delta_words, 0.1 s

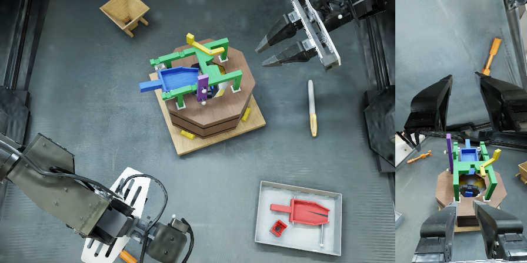R 119 541 334, -86 42 -29, -32 0 95, 23. L -130 627 56, 2 100 4, -41 5 -91, 34. Camera 722, 0 94 33, 100 0 0

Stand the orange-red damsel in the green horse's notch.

R right 1 down 3 near 2 tipnear 1 open 1 L down 16 near 31 cw 5 tipleft 3 open 1
